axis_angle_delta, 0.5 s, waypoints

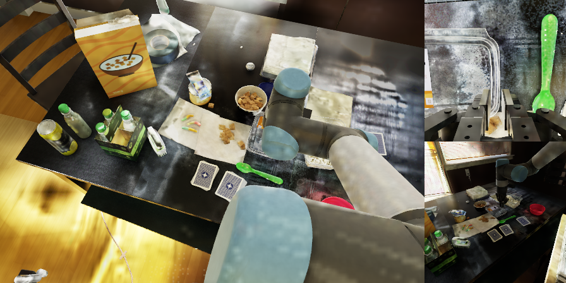R 517 1 101, 1 0 -100, -94 34 0, 12. Camera 134 173 855, 45 0 -89, 0 -100 0

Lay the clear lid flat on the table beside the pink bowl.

position: -0.1 0.1 -7.5; rotation: 0.16 0.46 0.87 0.8; gripper: 1.2
